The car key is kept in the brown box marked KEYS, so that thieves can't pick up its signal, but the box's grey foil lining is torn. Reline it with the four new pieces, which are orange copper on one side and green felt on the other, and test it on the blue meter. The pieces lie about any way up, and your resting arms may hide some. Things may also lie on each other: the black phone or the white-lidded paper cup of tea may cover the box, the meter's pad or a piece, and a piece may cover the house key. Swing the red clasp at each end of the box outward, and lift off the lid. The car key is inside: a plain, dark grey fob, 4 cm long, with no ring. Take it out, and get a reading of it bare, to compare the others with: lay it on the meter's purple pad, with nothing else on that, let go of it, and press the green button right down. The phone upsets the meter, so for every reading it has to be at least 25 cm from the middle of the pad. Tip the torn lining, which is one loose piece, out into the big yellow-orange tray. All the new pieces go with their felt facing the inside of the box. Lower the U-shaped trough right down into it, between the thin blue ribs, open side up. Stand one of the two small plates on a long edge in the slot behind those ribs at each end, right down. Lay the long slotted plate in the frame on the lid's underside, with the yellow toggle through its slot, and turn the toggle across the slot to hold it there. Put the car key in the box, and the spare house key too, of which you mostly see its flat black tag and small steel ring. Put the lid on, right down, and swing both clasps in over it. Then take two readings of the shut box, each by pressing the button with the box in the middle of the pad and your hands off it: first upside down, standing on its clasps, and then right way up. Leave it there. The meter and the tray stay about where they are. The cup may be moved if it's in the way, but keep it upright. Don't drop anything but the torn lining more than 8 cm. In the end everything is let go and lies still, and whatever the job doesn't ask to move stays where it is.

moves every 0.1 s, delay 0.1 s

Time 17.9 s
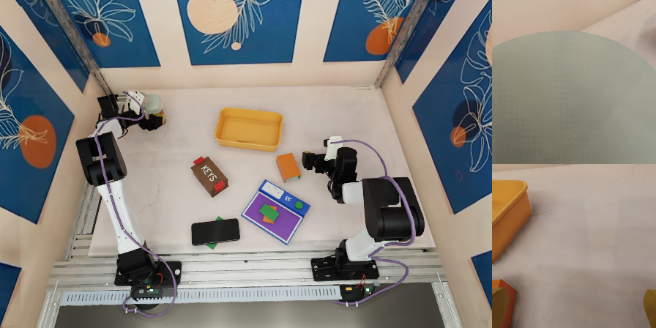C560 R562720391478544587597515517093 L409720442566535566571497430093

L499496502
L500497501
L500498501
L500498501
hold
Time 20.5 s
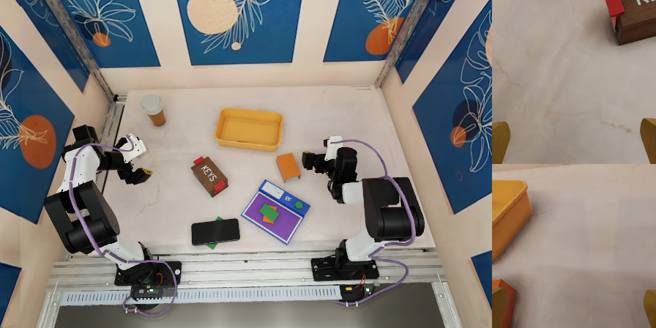C560 R562720391478544587597515517093 L415706371550575544546519413093

L546521422479497513500
L549524429479493512500
L549527436479489511500
L553531442480489511500
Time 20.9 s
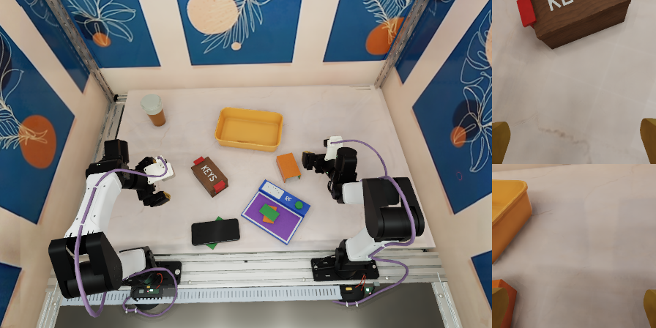C560 R562720391478544587597515517093 L434709351541585532537517409093

L554532448482489512500
L559529448485498512500
L561524450489506511500
L549522456491510510500
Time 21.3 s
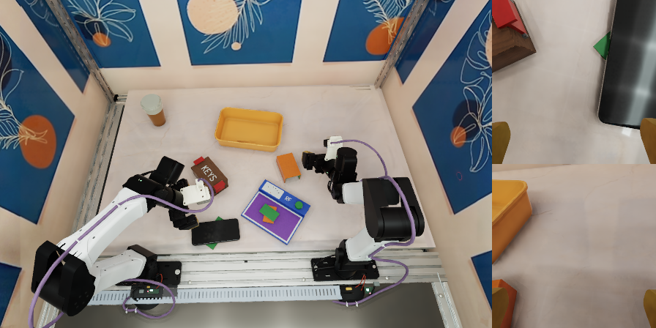C560 R562720391478544587597515517093 L458717333534593514526505404093

L535520462492512511500
L516510481496505507500
L505502494500500504500
L499497502502497501500
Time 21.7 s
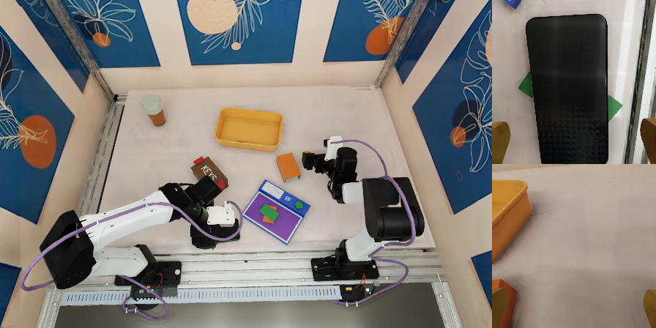C560 R562720391478544587597515517093 L470723320526596500510498400093

L497496503502497501500
L497496502
L496497501
L497497501
